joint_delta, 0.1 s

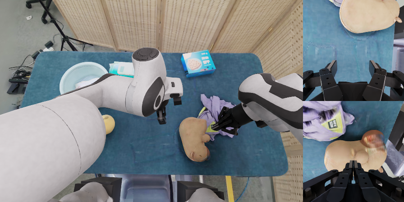R joints -6 -10 -12 -152 22 118 10, 320 -277 164, -23 47 -85, -97 -8 22, 1. L joints -13 -4 -20 -140 -23 131 22, 356 -44 194, -19 -20 -96, -97 -8 21, 60. Camera 155 -3 853, 37 1 -93, 5 -100 0

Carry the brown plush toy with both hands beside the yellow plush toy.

R483487486468474516468499 L474480476468455518478501
